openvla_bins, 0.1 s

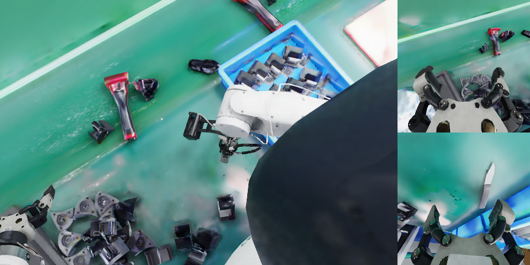R 89 26 1001, 0 30 95, 27 -92 29, 120. L -375 136 734, -24 -57 78, 95 -30 7, 120. Camera 992, 0 -30 -95

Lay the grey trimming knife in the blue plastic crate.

130 127 129 128 128 128 254 128 128 128 128 128 128 255
